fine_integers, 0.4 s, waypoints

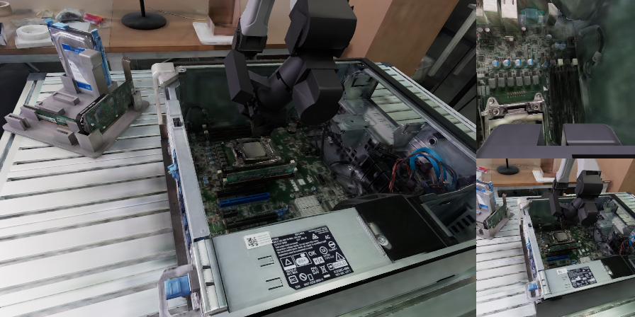R 287 106 46, 0 -49 -87, -87 -43 24, 0. Camera 723 143 398, -69 -11 -71, -27 96 11
28665,10579,4569,23173,-13428,3566,0

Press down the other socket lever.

30584,11987,12369,24317,-13837,4626,2325
